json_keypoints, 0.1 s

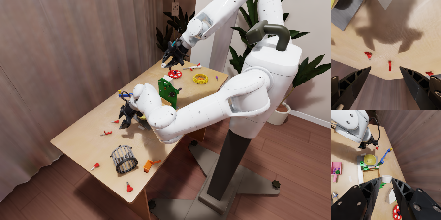R 470 -13 320, 56 31 -77, 82 -38 44, 25. L 571 297 73, 49 38 -78, -72 69 -12, 74. Camera -54 745 856, 41 -59 -69, -82 -57 0
{"right": {"points": [403.1, -50.4, 412.2, 451.6, -4.7, 309.9, 488.2, -21.5, 329.5]}, "left": {"points": [511.6, 252.3, 166.8, 537.0, 329.9, 66.9, 604.7, 265.0, 78.4]}}

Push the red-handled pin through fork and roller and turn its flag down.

{"right": {"points": [403.1, -50.4, 412.2, 461.7, -9.4, 315.3, 478.1, -16.9, 324.1]}, "left": {"points": [518.9, 253.7, 161.0, 539.6, 335.2, 63.0, 610.2, 271.7, 71.5]}}
